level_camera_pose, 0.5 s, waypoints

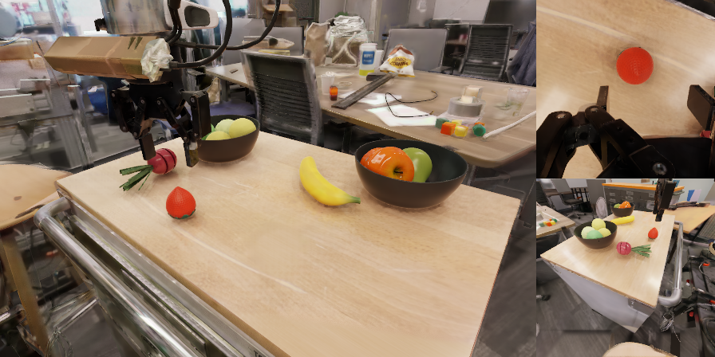R -149 194 436, 1 100 0, -93 1 36, 72. Camera 292, -2 47 88, 100 3 0
R463549359501600500407501536072

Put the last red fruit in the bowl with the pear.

R463567357500600500406500534072
